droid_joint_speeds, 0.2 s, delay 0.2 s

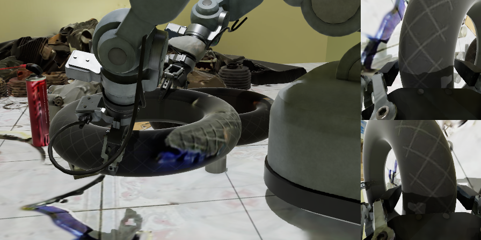R joints -20 61 -61 89 113 -20 19, 343 125 141, 7 66 -75, 23 -74 -63, 92. L joints 119 -20 -37 -90 -96 24 17, 248 431 139, 40 -40 -83, 25 -82 52, 94. Camera -277 1074 475, 49 -82 -31, -86 -51 0

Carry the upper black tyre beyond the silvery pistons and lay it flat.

[-0.38, 0.38, 0.15, 0.00, -0.26, 0.13, 0.37, 0.31, 0.28, -0.01, -0.08, 0.55, 0.22, -0.15, 0.69, 0.31]
